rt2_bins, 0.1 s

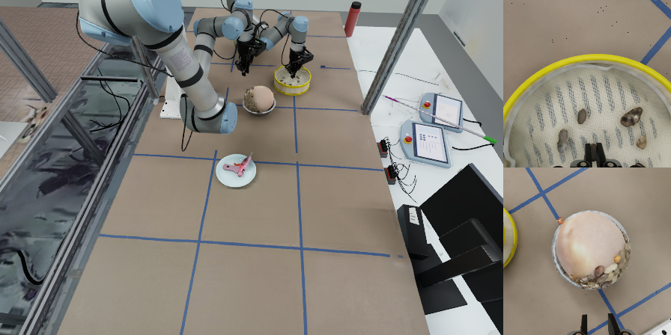R 322 8 211, 0 0 -100, -51 -86 0, 27. L 589 212 60, 0 0 -100, -77 -64 0, 10. Camera 422 -1139 995, -3 58 -82, 100 6 0

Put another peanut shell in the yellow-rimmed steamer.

0 128 128 128 128 128 128 175 128 128 128 128 128 128 254
